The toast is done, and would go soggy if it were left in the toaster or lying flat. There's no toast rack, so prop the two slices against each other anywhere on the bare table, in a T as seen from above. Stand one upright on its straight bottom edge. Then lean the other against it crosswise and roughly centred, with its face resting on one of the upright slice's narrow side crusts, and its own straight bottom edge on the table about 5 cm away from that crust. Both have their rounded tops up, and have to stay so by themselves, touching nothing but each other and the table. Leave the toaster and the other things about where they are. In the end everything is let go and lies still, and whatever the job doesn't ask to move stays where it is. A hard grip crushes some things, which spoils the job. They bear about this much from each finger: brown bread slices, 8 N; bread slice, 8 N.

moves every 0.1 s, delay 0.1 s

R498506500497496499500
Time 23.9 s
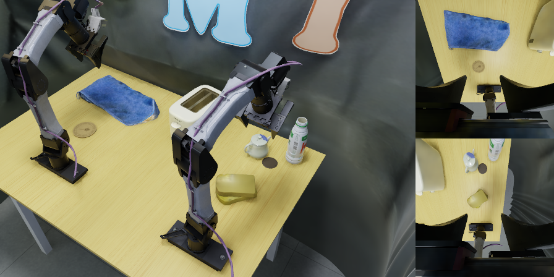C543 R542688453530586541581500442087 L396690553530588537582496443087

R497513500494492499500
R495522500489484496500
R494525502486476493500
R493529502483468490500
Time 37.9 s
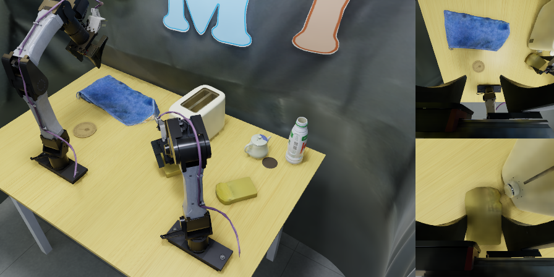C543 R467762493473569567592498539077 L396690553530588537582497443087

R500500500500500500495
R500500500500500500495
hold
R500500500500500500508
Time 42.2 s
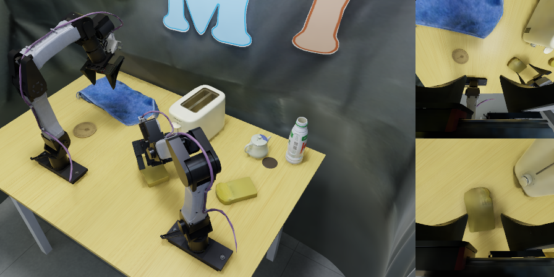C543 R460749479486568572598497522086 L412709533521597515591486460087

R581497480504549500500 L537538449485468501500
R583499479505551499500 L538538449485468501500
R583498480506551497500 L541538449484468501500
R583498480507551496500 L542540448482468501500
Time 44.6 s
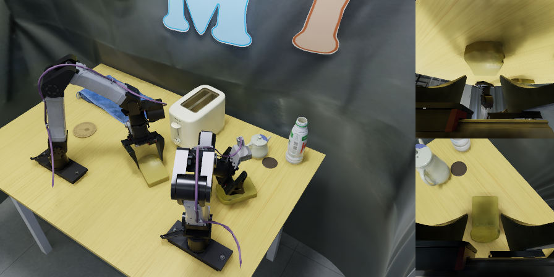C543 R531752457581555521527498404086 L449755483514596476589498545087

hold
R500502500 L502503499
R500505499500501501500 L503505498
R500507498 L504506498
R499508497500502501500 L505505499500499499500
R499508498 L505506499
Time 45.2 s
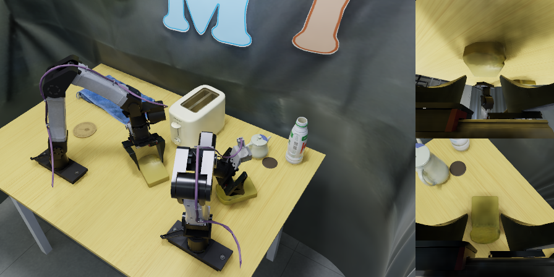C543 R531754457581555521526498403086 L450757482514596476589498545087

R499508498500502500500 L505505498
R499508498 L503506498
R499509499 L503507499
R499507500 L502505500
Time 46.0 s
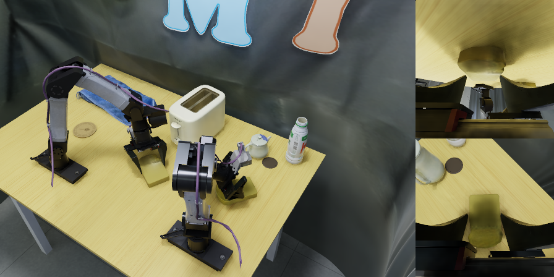C543 R532758456581555519524498403086 L451761481515596476589498546087

R499508499 L501507501
R499507500 L501506501
R498507499 L501506501
R498508499 L501507501
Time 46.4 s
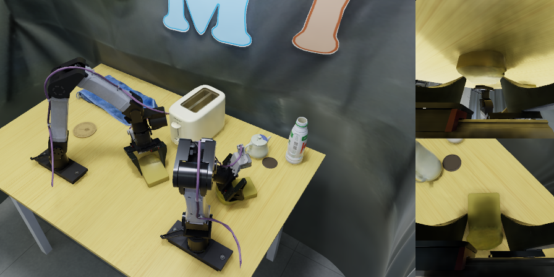C543 R532760456582555519524499403086 L451763481514596476589498546087

R498507499 L501506501
R498505499 L500503501
R499502500
hold
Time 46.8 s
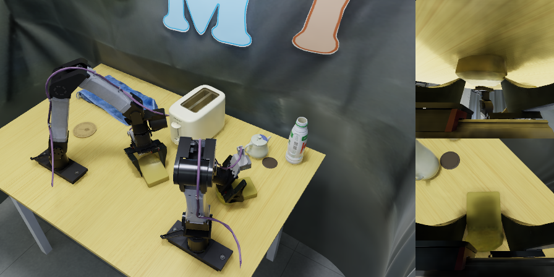C543 R532762456582555519524498403086 L451765481514596476589499546087

R498501500
R498501500
R499501500
R499501500500500500495 L501500501500499499495
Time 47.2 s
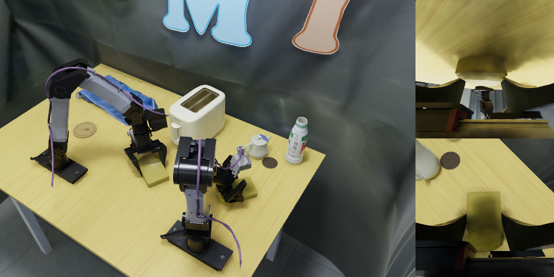C543 R532762456582555519524498403086 L451765481514596476589498546087

R499501500500500500495 L501500501500499500495
R499501500500500500495 L500499500500499500495
R500500500500500500495 L500499500500499500495
R500500500500500500495 L500499500500499500495
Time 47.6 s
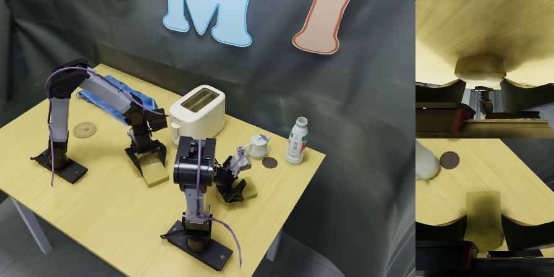C543 R532762456582555519523498403079 L451765481515596476589498546080

R500500500500500500495 L500499500500500500495
R500500500500500500495 L500499500500500500495
R500500500500500500495 L500499500500500500495
L501499500500500500495
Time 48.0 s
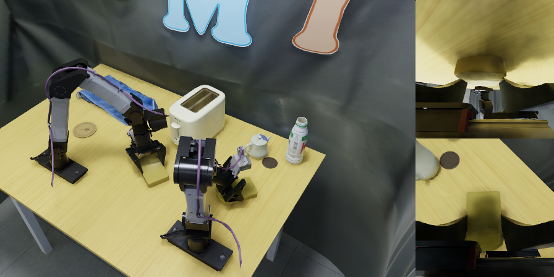C543 R532762456582555519523498403075 L451765481515596476589498546076

hold
hold
L501499500500500499508
hold
hold
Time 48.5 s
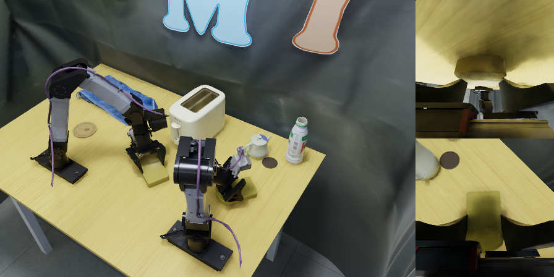C543 R532762456582555519523498403074 L451765481515596476589498546076

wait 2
R500487506502500501500 L506487501502501498500
R500474511504500501500 L512475501503502496500
R495466520507502509500 L518470496510507495500
R491461530512503517500 L523468492518513493500
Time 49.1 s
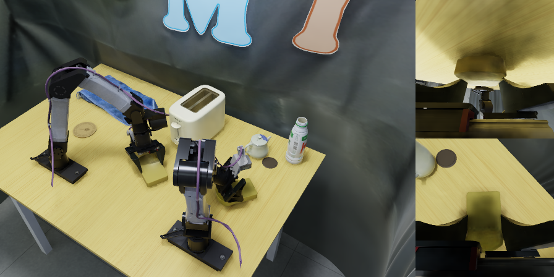C543 R531759454580557515523493403074 L452762480513596477589499545076

R483462537517507527500 L524469488526519494500
R477466535518510535500 L523471488532523494500
R470470534519513540500 L524473489536524493500
R465473534519515542500 L522477490538525494500
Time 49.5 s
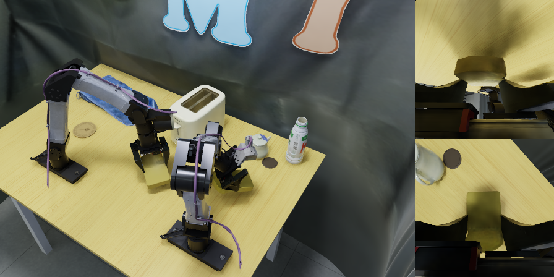C543 R526750460563577512512506401074 L457752471514599497597487521076

R461478534517516543500 L520482491540524496500
R459482533515517544500 L520485491541524496500
R457484534514517545500 L523487491542524496500
R457484535513518545500 L525487491542524495500
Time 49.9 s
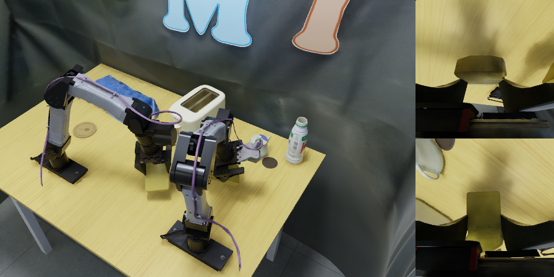C543 R516747466530595512488516402074 L461746462519594527598484488076

R457484538512518545500 L527488492542524494500
R457483539511518546500 L527488493542524495500
R458483539510517546500 L526486494539522494500
R459483538509517546500 L526484494536521494500
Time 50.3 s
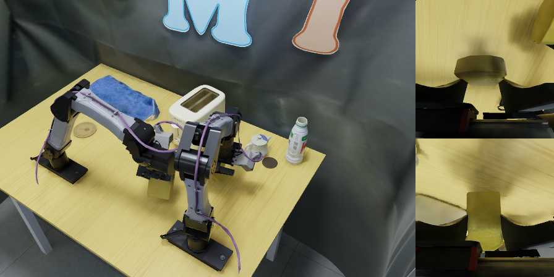C543 R505748474492599515463511408074 L467744455532579552591491459076

R464485537508515543500 L522484497529516494500
R468486533507513540500 L519484499524513495500
R477494524506509529500 L514487503517508496500
R484501516505506520500 L511490505512505497500
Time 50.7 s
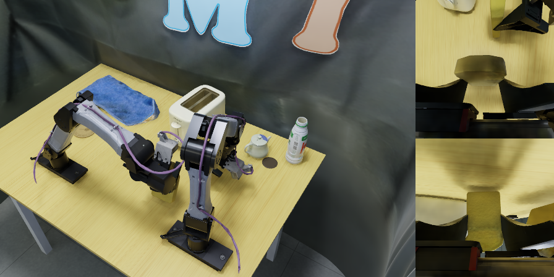C543 R496749483462590523448500414074 L471741452543566562584498445076

R489501506503503513500 L509493505509503498500
R492499502501502510500 L508494504507503498500
R495494502502501507500 L508495502506502498500
R497493503503500506500 L507496502506502498500
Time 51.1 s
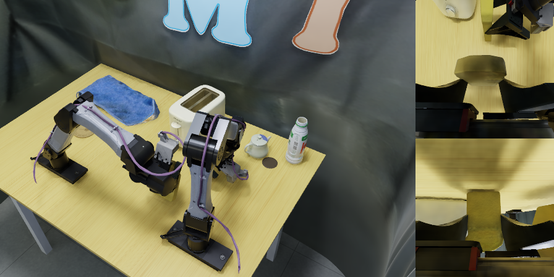C543 R495751484457587525446497416074 L472740452544563564583499444076

R497493503503500506500 L506497501505502498500
R497494503503500505500 L503498501504501499500
R497495502502500504500 L502498500
R498497501
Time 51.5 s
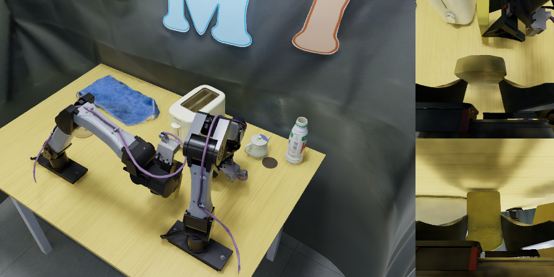C543 R494750485454585526446497416074 L473739453546560566582501443076

hold
hold
hold
hold
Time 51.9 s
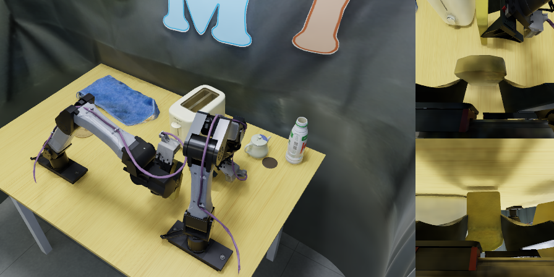C543 R494749485453584527446496416074 L473739453546559566582501443076

hold
R502503499
R504505498
R504506497
R502507498
R501507499
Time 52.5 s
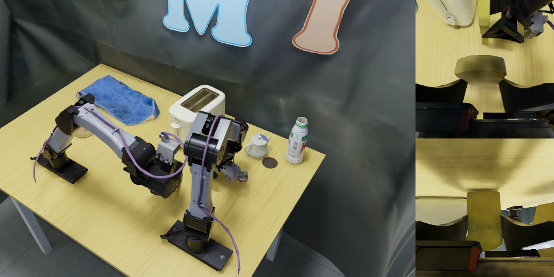C543 R495751484453584527444495417074 L473739453546559566582501443076

R500508499
R500508499
R500508499
R500508499
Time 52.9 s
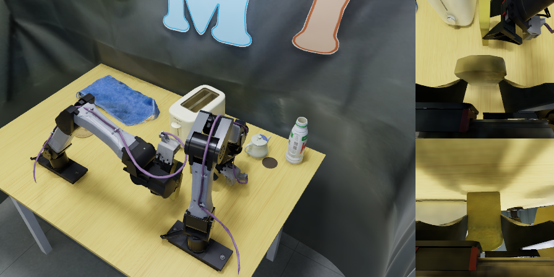C543 R495753485452584527444495417074 L473739453546559566582501443076

R500507498
R500506497
R500500500500500500500
hold
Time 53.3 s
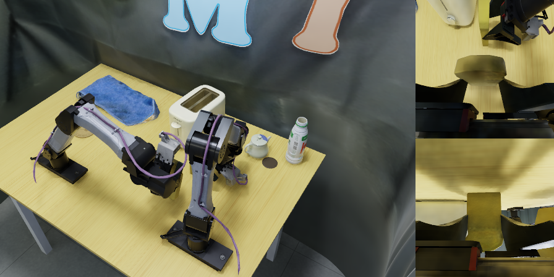C543 R495753485452583528444495417074 L473739453546559566582501443076

hold
hold
R500501500500500499513
R500501500500500499513
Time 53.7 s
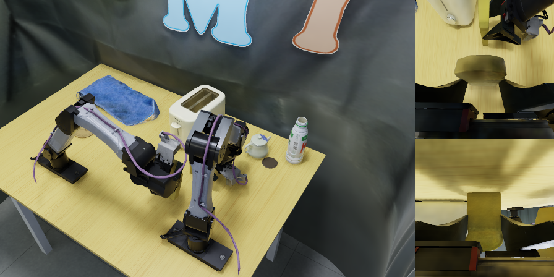C543 R495753485451583528444495417078 L473739453546559566582501443076

R500501500500500499508
hold
hold
hold
R507498497
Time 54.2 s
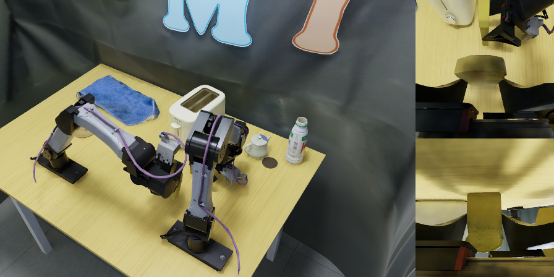C543 R495753485452583528444496417086 L473739453546559566582501443076

R513496495501500499500
R519495493
R520494491502498499500
R523490488503497498500 L502505510500500502500
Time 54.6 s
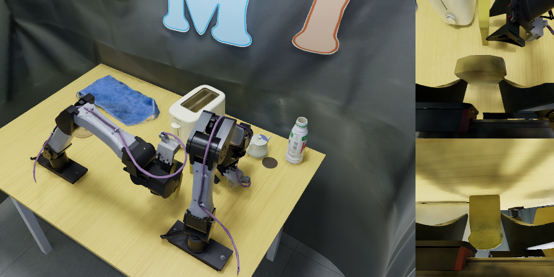C543 R499753482452583528442494419086 L473739453546559566582501443076

R527486487505497498500 L504509520501500503500
R537479484506497497500 L510511532502500504500
R544474481507496497500 L513510545503500505500
R541474485508495496500 L521502552502500504500
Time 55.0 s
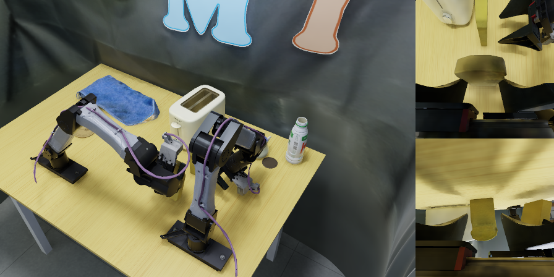C543 R509751473450583525440487421086 L478743457546560566582499443076

R535478488509494495500 L523495553502502504500
R520486495507493496500 L517498539502503502500
R511492499506494496500 L507504525502503502500
R506495502504495497500 L497502513502503503500
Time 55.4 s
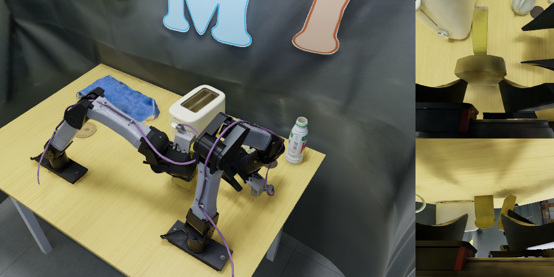C543 R516747469451583527442492419086 L486746470545560566583500444076

R505495502503497498500 L496497508501502502500
R506495503503498498500 L496494506
R506494503502499498500 L497494506
R505495503 L497494506
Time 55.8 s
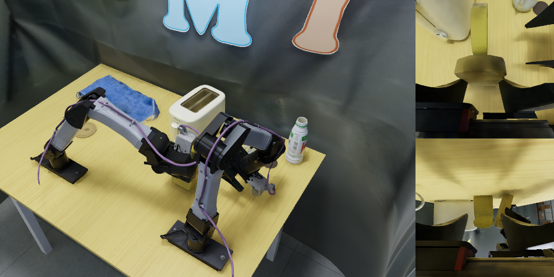C543 R517746469451583528444495417086 L486747470545560566582501442076

R503497502 L497494506
L497493506
L499491505
L501492504
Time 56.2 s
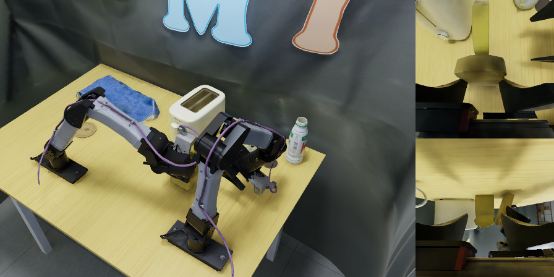C543 R517745470452583528444496417086 L485746470546560566581502442076

L501496503
hold
hold
hold
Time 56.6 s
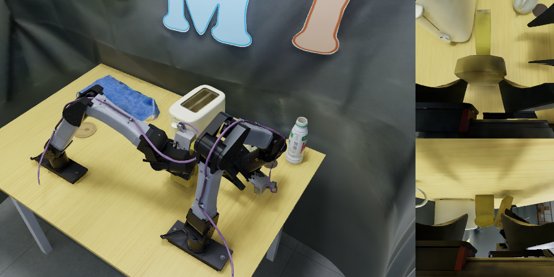C543 R517745470452583528444496417086 L485745471546560566581501442076

hold
L502503501
L503505503500501500500
L502507503
L499510503
L498509501
